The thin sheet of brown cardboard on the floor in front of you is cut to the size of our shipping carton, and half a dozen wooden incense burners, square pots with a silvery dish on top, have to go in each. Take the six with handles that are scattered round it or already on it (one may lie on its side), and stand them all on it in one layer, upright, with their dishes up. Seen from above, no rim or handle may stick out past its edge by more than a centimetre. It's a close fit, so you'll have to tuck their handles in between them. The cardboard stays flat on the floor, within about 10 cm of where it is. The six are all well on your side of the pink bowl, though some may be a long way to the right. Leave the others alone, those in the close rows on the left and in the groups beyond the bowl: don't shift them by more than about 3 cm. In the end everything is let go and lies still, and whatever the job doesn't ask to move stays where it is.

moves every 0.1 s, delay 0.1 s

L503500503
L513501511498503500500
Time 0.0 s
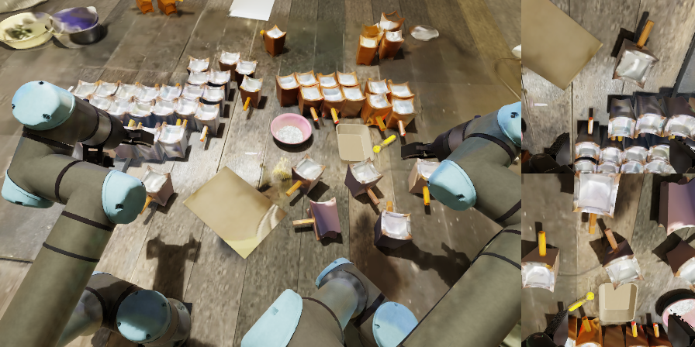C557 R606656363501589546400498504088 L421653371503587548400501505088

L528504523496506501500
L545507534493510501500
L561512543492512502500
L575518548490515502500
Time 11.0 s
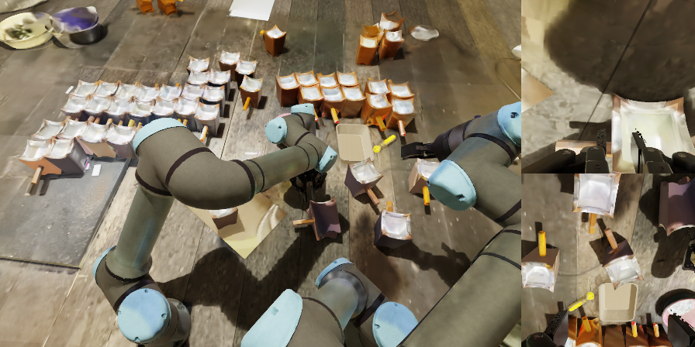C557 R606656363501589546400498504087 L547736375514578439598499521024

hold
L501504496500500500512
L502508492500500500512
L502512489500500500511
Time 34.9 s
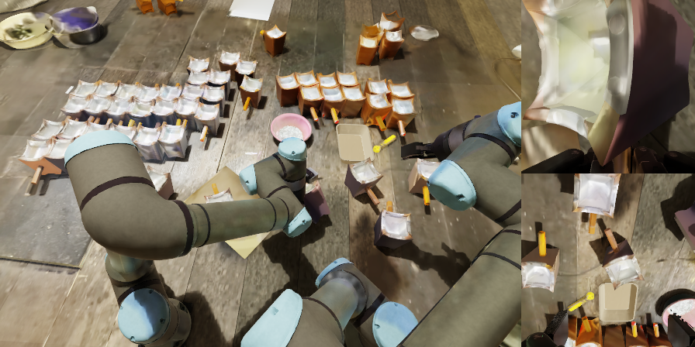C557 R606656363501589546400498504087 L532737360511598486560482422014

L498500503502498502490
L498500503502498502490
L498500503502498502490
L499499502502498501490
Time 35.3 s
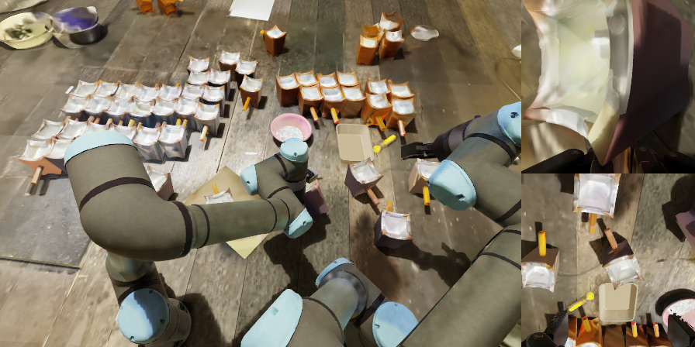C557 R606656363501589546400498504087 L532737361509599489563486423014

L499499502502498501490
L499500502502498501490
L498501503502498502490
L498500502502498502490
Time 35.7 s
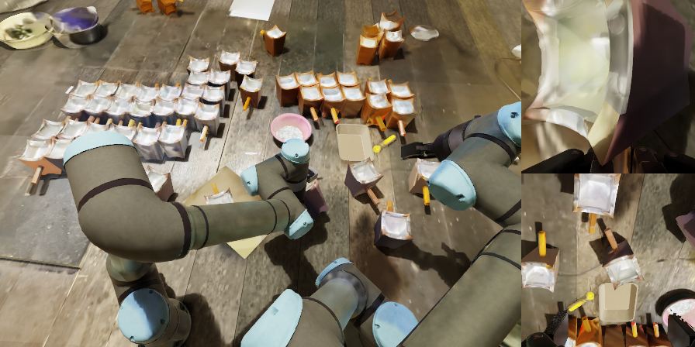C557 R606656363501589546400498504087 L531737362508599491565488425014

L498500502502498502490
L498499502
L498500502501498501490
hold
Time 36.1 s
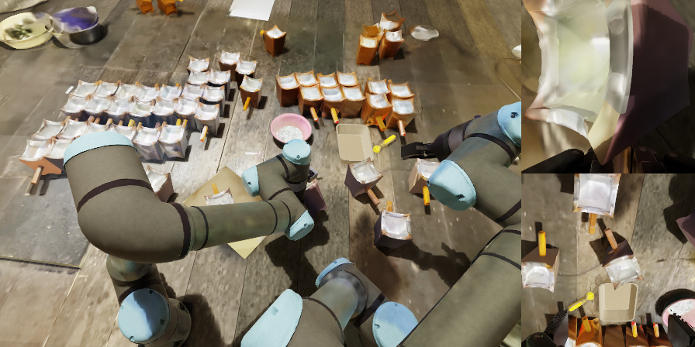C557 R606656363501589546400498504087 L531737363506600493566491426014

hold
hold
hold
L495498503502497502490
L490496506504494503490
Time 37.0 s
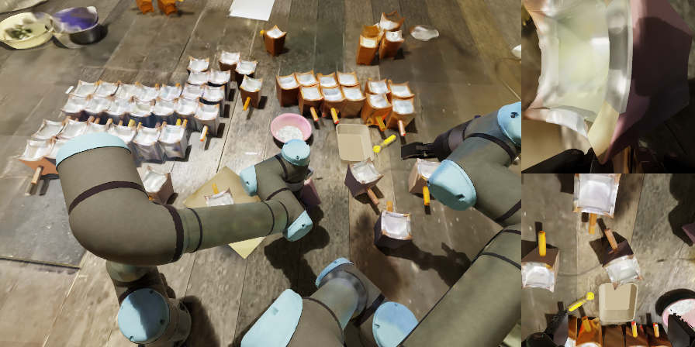C557 R606656363501589546400498504087 L526735366500600500575500434014

L487497506504491504490
L486498506504491505490
L485498506505489506490
L484498507505488507490
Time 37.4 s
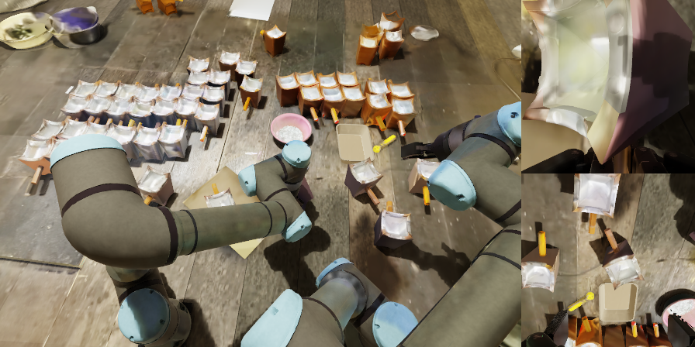C557 R606656363501589546400498504087 L520734368493600504582508443014

L490498505504492504490
L489499504503492505490
L487500504504490506490
L485500504504487507490
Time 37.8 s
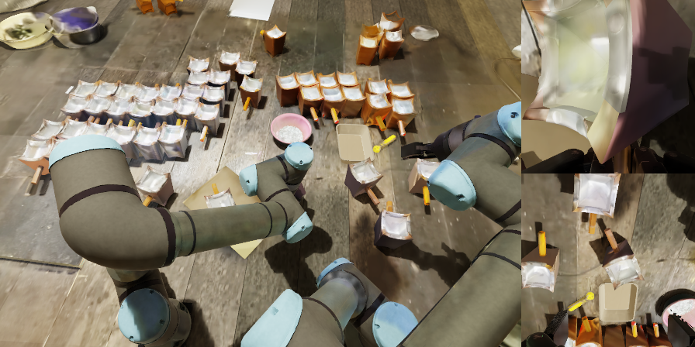C557 R606656363501589546400498504087 L516733369485599508587517454014

L485500504504487508490
L485500504504486509490
L487501503504488508490
L488502502503488508490
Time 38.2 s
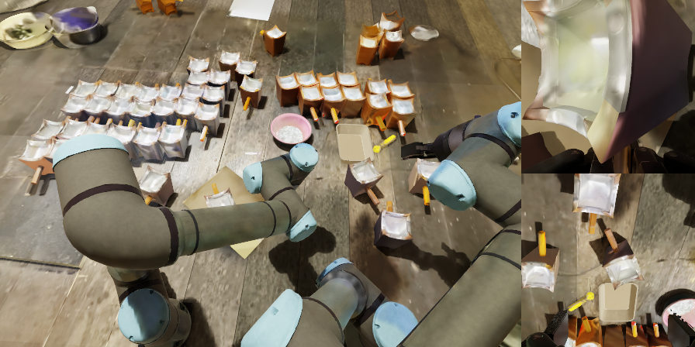C557 R606656363501589546400498504087 L510733370474596509591528471014

L487502502503487509490
L489501502502488508490
L489501502502488508490
L490502501501489508490
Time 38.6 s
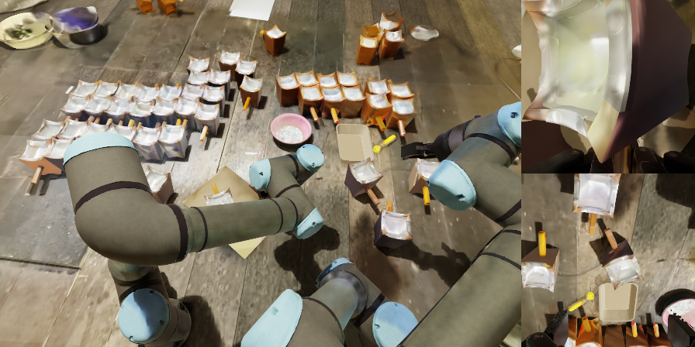C557 R606656363501589546400498504087 L506733371464593507592537484014

L489502501502488509490
L490502501501488508490
L491502501501489508490
L492502500500489508490
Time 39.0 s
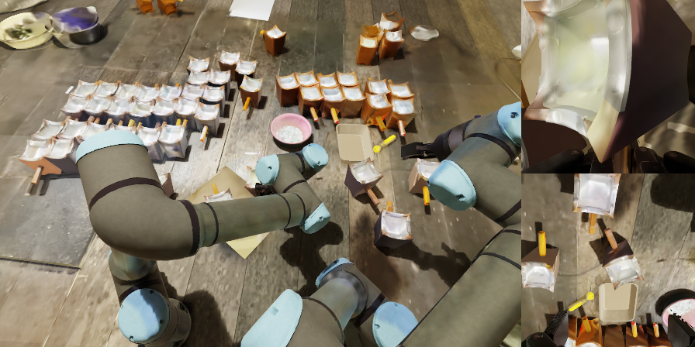C557 R606656363501589546400498504087 L503733371453588502588547499014

L493502500500492506490
L494502500500492506490
L494503500500492506490
L495502500500491506490
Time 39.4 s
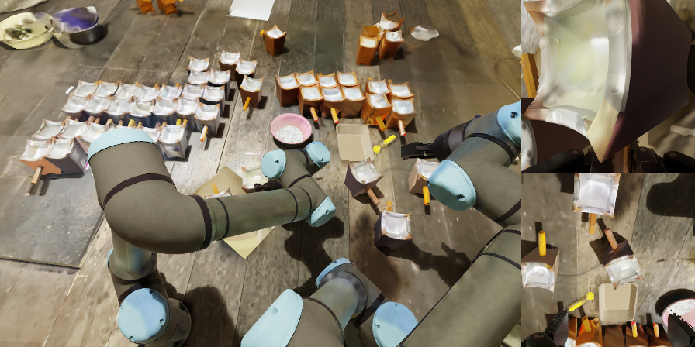C557 R606656363501589546400498504087 L501734370447584496584554507014

L494502500500492505490
L495502500500494504490
L496503500499494505490
L497502500499494505490
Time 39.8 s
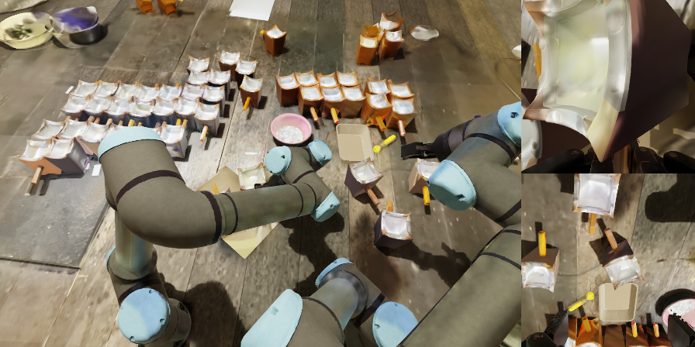C557 R606656363501589546400498504087 L499734370442581491580558514014

L497502500499494504490
L496502500500495504490
L496502500500495504490
L497502500499495504490
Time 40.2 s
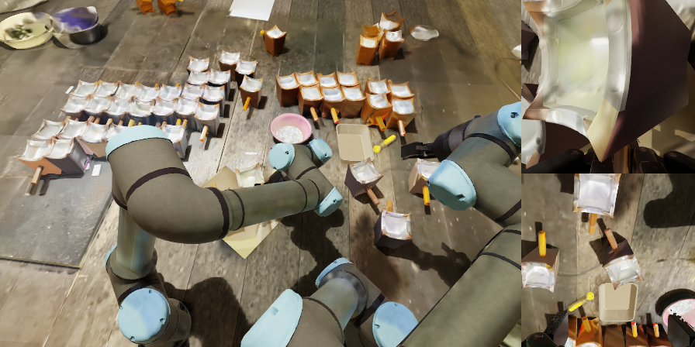C557 R606656363501589546400498504087 L498734370439578487576562519014

L497502500499494503490
L497502500499494503490
L497502500499494504490
L497502500499495504490
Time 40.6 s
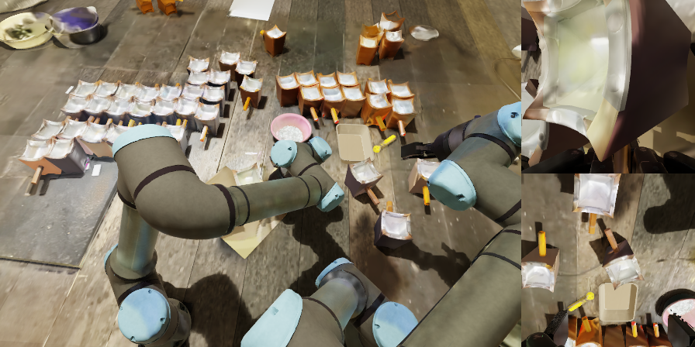C557 R606656363501589546400498504087 L497734370437576481572565523014

L497503500499495504490
L497503500499494504490
L498502500499495504490
L499502500500497502490
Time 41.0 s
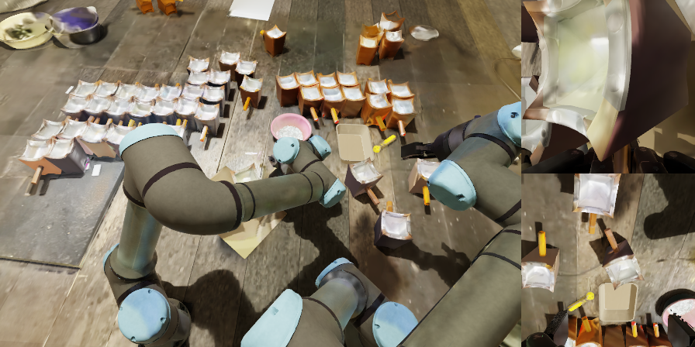C557 R606656363501589546400498504087 L496735370435572476567569527014

hold
hold
hold
hold
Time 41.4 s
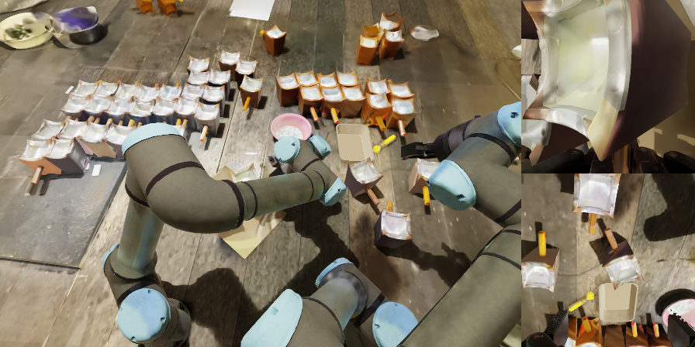C557 R606656363501589546400498504087 L496735370435572476567569527014

L494503498
L490506497500501500490
L490505497
L494504499
L496504499
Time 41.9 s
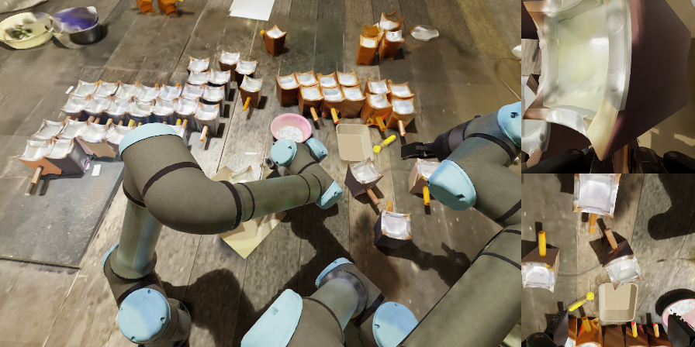C557 R606656363501589546400498504087 L493737369435572476567569527014

L497505499
L498504499
L499503500
L499502500
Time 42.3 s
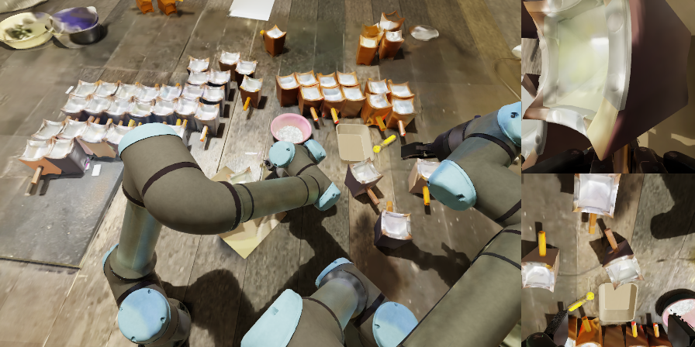C557 R606656363501589546400498504087 L492738369435572476567569527014

L500501501500500500522
L500501500500500501522
L500501500500500501522
L500501500500500500512
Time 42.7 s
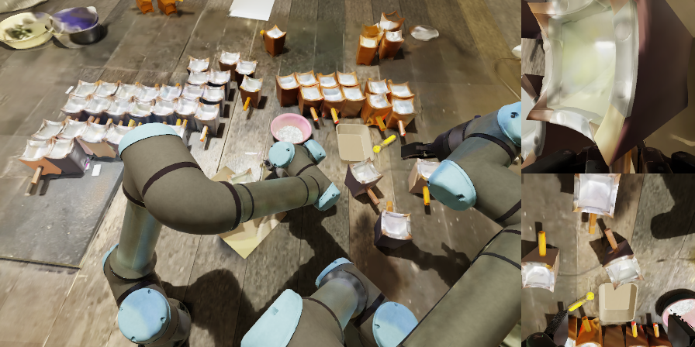C557 R606656363501589546400498504087 L492739369434572476566570527036

hold
hold
L513485504
L526470508
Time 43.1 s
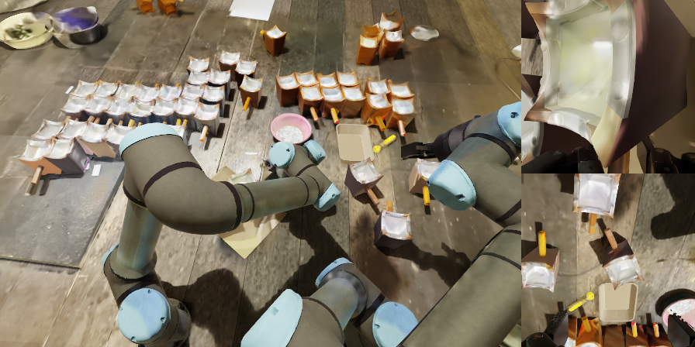C557 R606656363501589546400498504087 L493738369435572476567570527036

L524458508
L510458503
L500456500
L501454500
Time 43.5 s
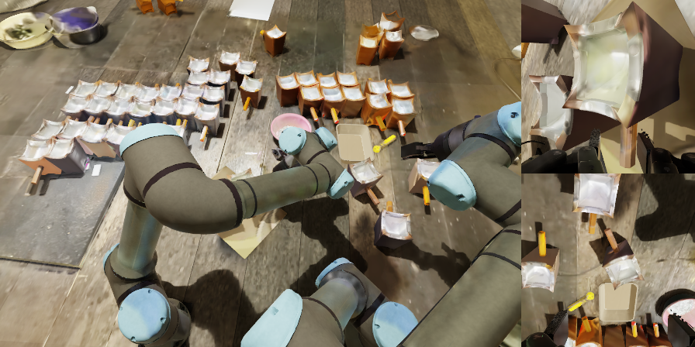C557 R606656363501589546400498504087 L499723371435572476567570527036

L490456504504494496500
L479458508508488491500
L480474507507489492500
L492489503503495496500
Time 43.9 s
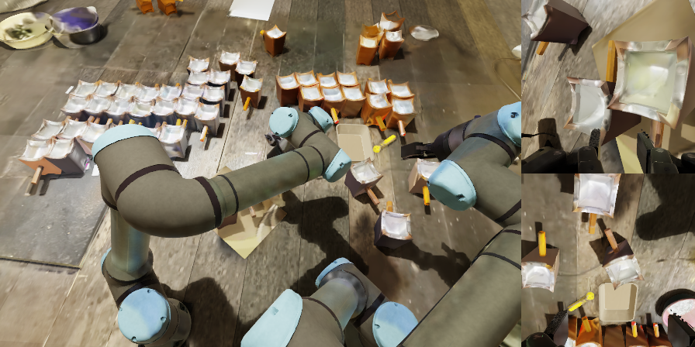C557 R606656363501589546400498504087 L493708373443578475568562539036

hold
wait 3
L496502503501499499500
L483505513502494496500
L464510526503488492500
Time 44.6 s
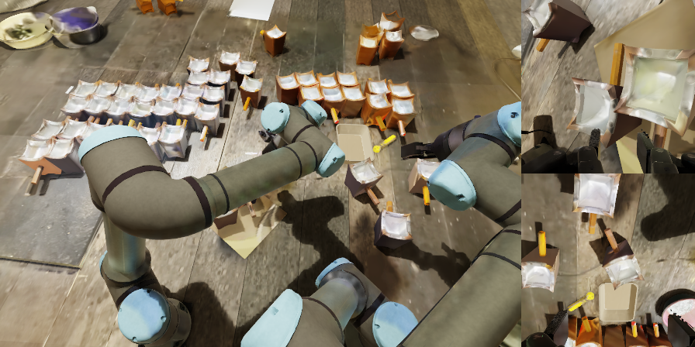C557 R606656363501589546400498504087 L492709374444579475568561541036

L445512538505483487500
L429514544507480484500
L414514545511477482500
L403513542513475482500
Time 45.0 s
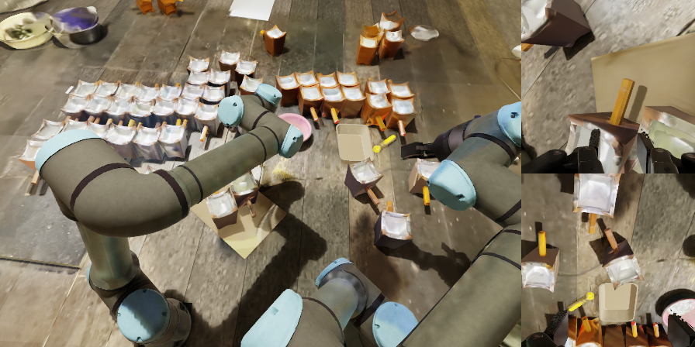C557 R606656363501589546400498504087 L467714388466590471565544562036

L397511535515475484500
L397507527516476486500
L403504517516478488500
L414501508515481491500
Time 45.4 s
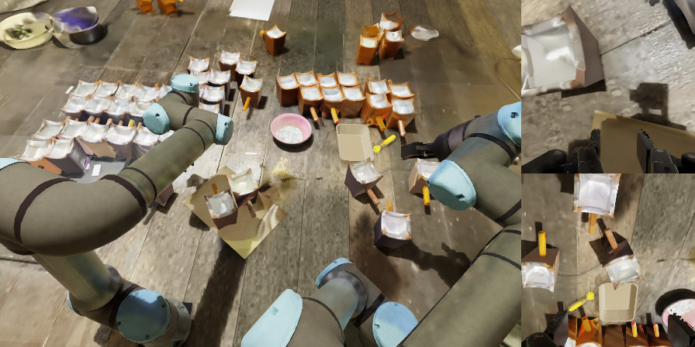C557 R606656363501589546400498504087 L430717398491598484548518586036

L433500502511486494500
L458499499507491497500
L482499499503497498500
L495499499
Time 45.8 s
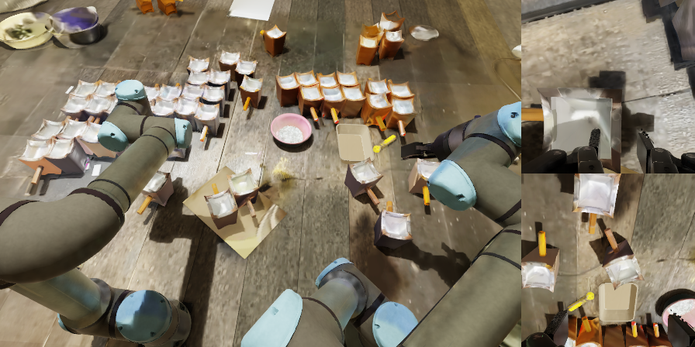C557 R606656363501589546400498504087 L412717397497600494536507593036

L499500500
hold
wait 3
L500505500
L500511499
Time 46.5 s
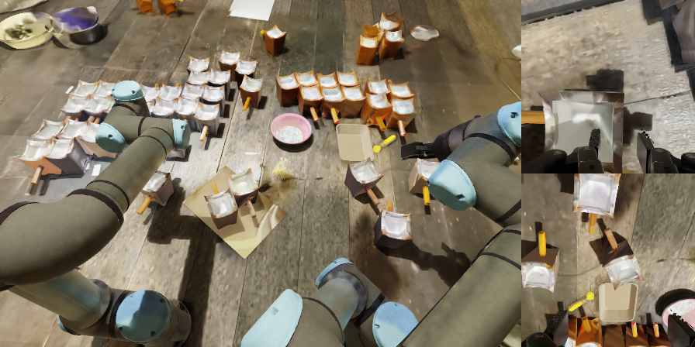C557 R606656363501589546400498504087 L412718397498600494537506593036

L500516499
L500516499
L500516499
L500516499
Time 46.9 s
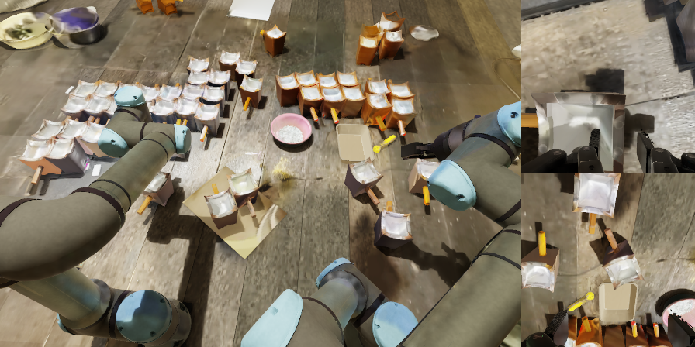C557 R606656363501589546400498504087 L412723397498600494537506593036

L500517499
L500516499
L499512499500500500490
L499508500500500500490
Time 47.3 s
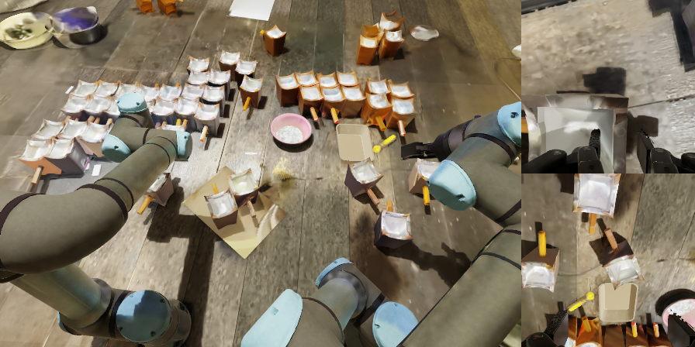C557 R606656363501589546400498504087 L412728397498600494537506593035

L500504500500500500465
L500503500500500500474
L500501500500500500476
L500501500500500500490
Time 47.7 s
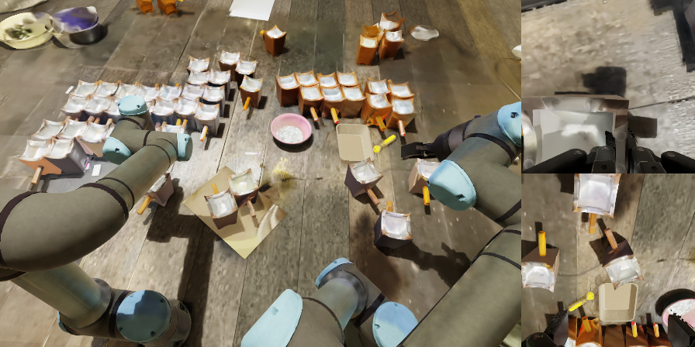C557 R606656363501589546400498504087 L411729397498600495537506593010

L500501500500500500490
L500501500500500500490
L500478500
L500455500
L501459501501480501490
L500481500501460502490
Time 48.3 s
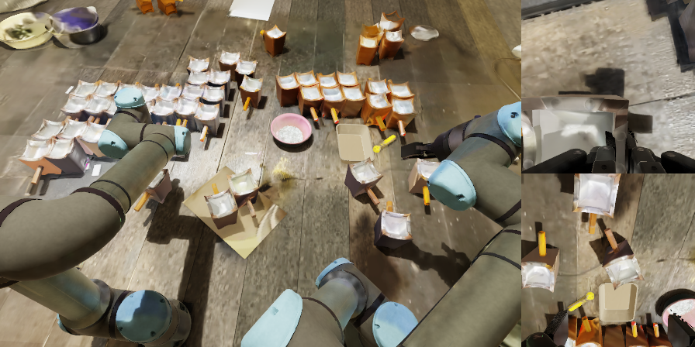C557 R606656363501589546400498504087 L411718397498600495533506594010

L500499500501445503490
L500499500501446503490
L500500501501466502490
L500500500501485501490
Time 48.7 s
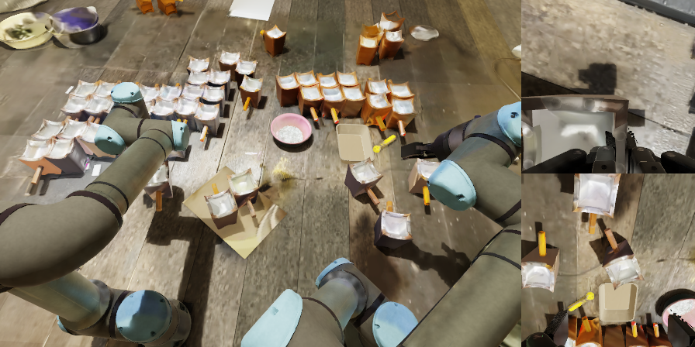C557 R606656363501589546400498504087 L411718397498600494469505595010

hold
hold
hold
hold
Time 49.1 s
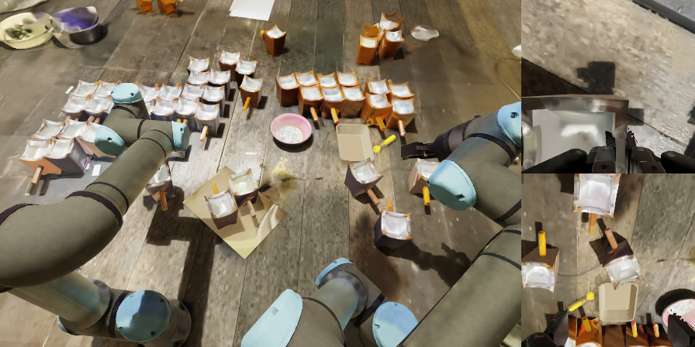C557 R606656363501589546400498504087 L411718396498600495469504595010

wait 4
L521498498
L566494490500500498490
L605491478499501496490
L597491475499501496490
L551495484
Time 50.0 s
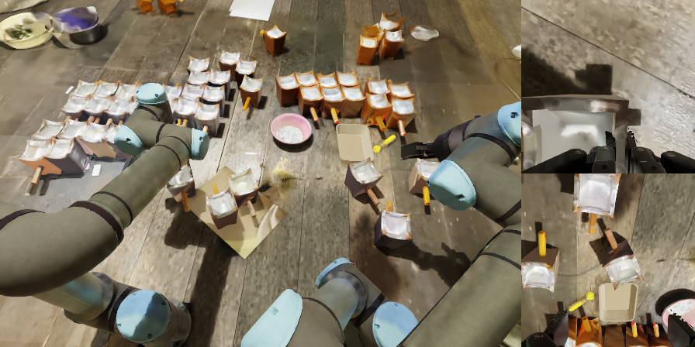C557 R606656363501589546400498504087 L440715392501600494470506595010

L513499495
hold
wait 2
L500507499
L500513499
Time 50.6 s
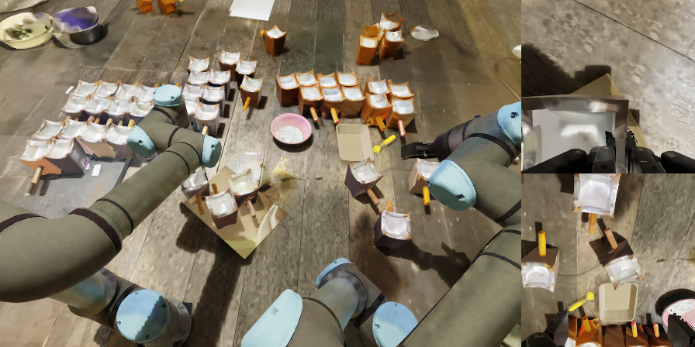C557 R606656363501589546400498504087 L444715391501600494470506595010

L500514499
L501513500500498500490
L502514500
L503517500500496500490
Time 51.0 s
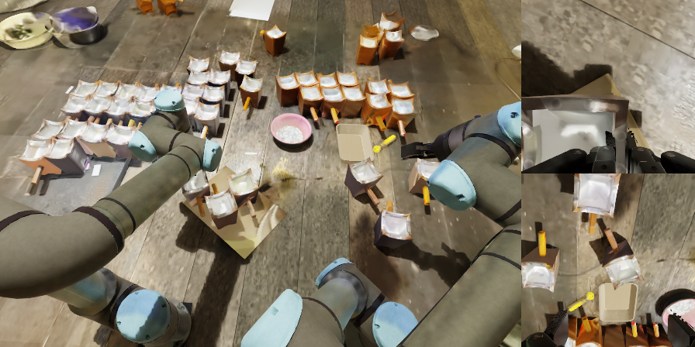C557 R606656363501589546400498504087 L444720391502600495468505595010

L502512499
L502512499
L503513499499498500490
L503516500
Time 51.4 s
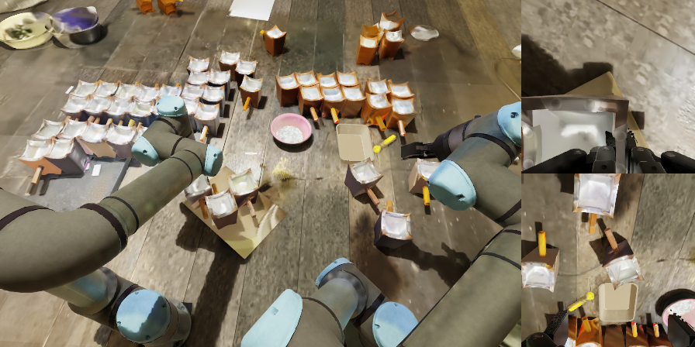C557 R606656363501589546400498504087 L445725390502600495466506594010

L502512500
L501509500
L501505499
L501504499
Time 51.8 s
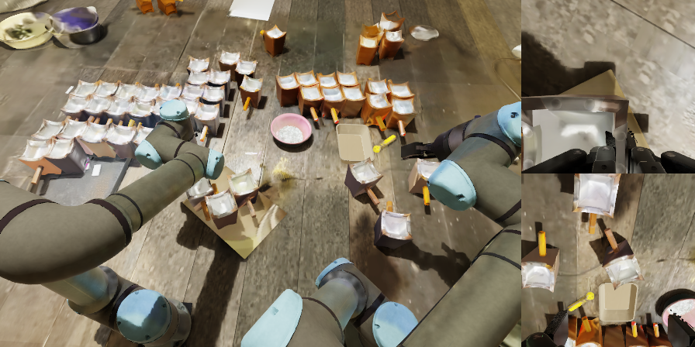C557 R606656363501589546400498504087 L445728390502600494464506593010

L501502500500499500514
L501502500500499500514
L500501500500499500514
hold
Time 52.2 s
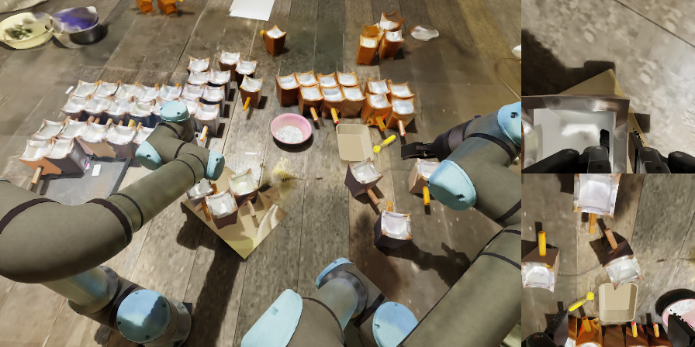C557 R606656363501589546400498504087 L445729390502600494464506593024

L500477500
L500453500
L489437492500500500540
L477443482500500500540
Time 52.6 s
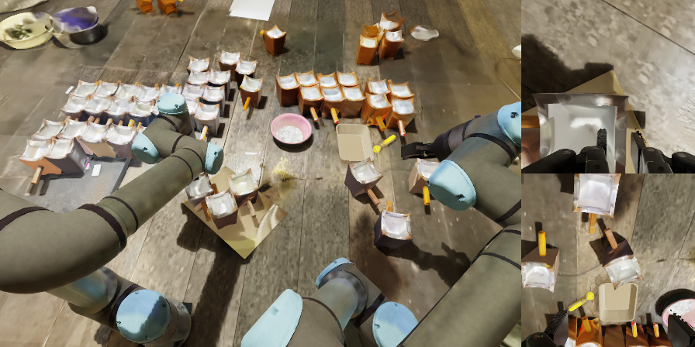C557 R606656363501589546400498504087 L445716390502600494463506593026

L479466484500500500540
L491485493501500500540
L500499500500500500535
L500500500500500500522
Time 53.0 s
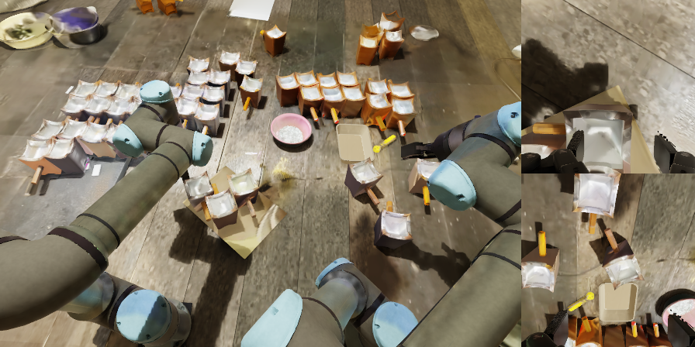C557 R606656363501589546400498504087 L440707385502600494463506593078

L500499500500500500509
hold
hold
L498492500502498500500
L493471500508492499500
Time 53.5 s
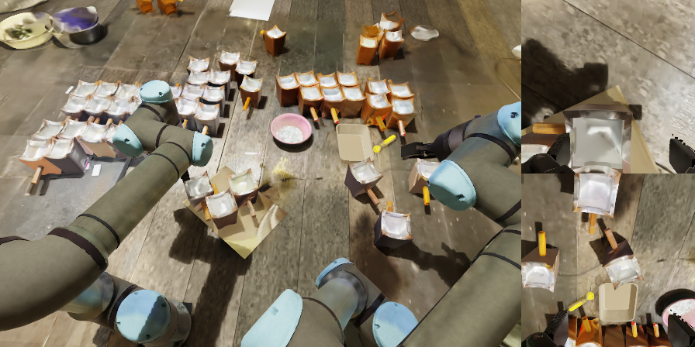C557 R606656363501589546400498504087 L439707386502600495463506593087

L484441498516483498500
L476416492523476496500
L469403483527471493500
L465401474527470490500
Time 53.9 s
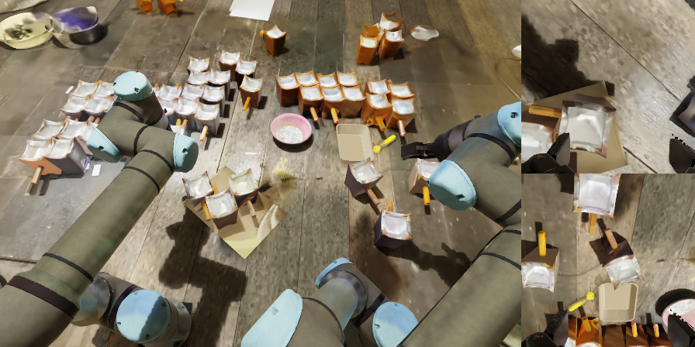C557 R606656363501589546400498504087 L432681383503598520440486579087

L464410468525471488500
L469428469521477489500
L479453477514485492500
L490480489506493496500
